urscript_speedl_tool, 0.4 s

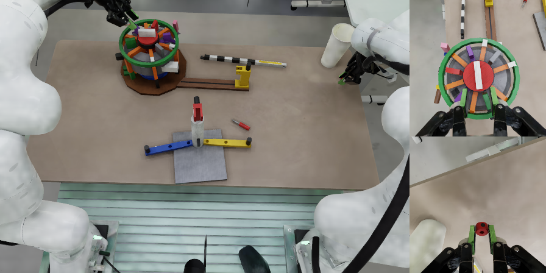R 521 980 712, -24 97 8, -28 1 -96, 19. L -221 794 797, 53 85 -2, -6 1 -100, 38. Camera 1036, 1 90 44, 100 -1 0

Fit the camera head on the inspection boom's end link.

speedl(in_tool([-0.171, 0.152, -0.069, -0.02, 0.00, -0.05]), a=5) # right
rq_move(253) # right
speedl(in_tool([0.000, 0.000, 0.000, 0.00, 0.00, 0.00]), a=5) # left
rq_move(137) # left
